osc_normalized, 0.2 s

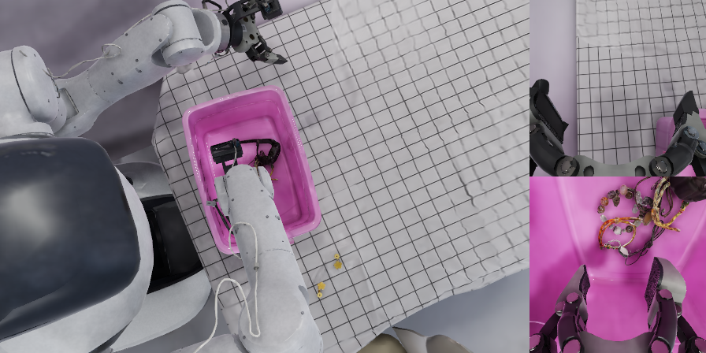R 297 36 86, 1 7 -100, 100 0 1, 66. L 458 335 245, 81 4 -59, 5 -100 0, 121. Camera 294 -64 1237, 5 11 -99, 96 -29 2

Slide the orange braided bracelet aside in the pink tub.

[-0.007, 0.006, -0.051, 0.001, 0.005, 0.000, -0.11, 0.000, 0.000, 0.000, 0.000, 0.000, 0.000, -1.00]
